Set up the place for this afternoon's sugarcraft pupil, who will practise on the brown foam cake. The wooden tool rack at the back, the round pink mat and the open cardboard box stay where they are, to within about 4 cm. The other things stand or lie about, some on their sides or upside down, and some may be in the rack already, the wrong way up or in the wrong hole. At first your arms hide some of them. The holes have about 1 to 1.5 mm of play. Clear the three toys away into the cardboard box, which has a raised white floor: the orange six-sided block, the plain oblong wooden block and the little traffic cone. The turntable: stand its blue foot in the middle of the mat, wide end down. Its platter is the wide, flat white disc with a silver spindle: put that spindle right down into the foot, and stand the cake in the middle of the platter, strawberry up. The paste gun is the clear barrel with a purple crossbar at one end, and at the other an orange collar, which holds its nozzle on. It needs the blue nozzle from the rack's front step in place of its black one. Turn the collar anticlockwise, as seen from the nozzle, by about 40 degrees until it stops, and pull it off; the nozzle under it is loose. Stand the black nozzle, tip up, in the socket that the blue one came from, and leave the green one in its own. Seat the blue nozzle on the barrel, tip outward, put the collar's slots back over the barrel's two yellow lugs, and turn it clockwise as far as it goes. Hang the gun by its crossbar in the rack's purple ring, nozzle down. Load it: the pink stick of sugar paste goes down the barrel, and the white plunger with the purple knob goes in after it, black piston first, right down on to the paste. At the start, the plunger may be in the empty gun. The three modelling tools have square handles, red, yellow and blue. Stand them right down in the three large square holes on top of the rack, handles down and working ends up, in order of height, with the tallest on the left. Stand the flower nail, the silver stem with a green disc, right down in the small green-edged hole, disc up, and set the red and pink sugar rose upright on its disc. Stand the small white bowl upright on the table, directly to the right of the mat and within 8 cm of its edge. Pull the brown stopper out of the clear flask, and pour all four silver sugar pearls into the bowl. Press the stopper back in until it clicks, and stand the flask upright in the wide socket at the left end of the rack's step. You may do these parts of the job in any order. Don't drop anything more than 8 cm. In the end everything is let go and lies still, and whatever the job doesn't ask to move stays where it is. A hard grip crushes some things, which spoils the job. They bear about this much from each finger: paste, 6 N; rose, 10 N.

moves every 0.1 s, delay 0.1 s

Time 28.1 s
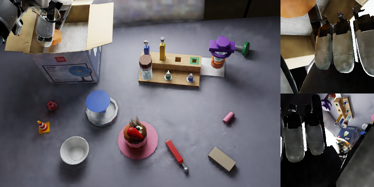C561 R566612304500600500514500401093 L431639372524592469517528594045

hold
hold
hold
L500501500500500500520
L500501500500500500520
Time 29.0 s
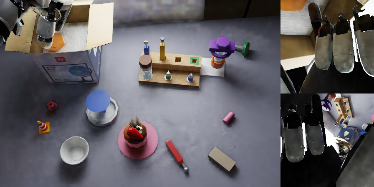C561 R566612304500600500514500401093 L431639373524592469517528595054

L500500500500500500505
L500500500500500500505
L503490502
L506479504
L516468499500501498500
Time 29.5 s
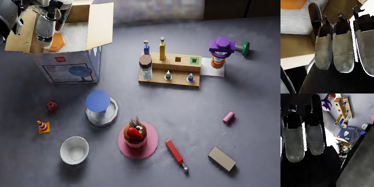C561 R566612304500600500514500401093 L431637373524592468517528594056

L524464491501503496500
L533465481501505495496
L537466474500507494500
L534473474500507495500
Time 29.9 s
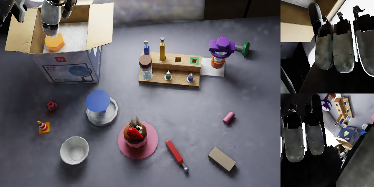C561 R566612304500600500514500401093 L442624369529590469522526594056

L531479476501506496500
L528483478501505497500
L517489485500504498500
L518490486500504498500
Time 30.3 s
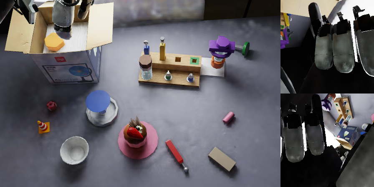C561 R566612304500600500514500401093 L453616360533588467530524592056

L523490482500503496500
L528488478501504496500
L521492485501504498500
L521495484501504498493
